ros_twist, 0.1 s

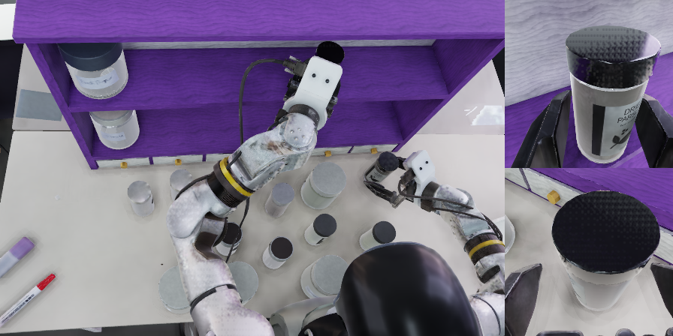R 331 -231 40, 67 51 -55, 60 -80 -1, 81. L 417 -39 300, 87 -46 -16, -47 -88 0, 42. Camera 13 201 859, 38 -17 -91, -12 -98 13

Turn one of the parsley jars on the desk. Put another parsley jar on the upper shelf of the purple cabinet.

right_twist: {linear: {x: 0.001, y: 0.007, z: -0.001}, angular: {x: 0.10, y: -0.13, z: -0.22}}
right_gripper: {position: 0.081}
left_twist: {linear: {x: 0.019, y: 0.001, z: -0.006}, angular: {x: 0.00, y: 0.00, z: 0.00}}
left_gripper: {position: 0.000}
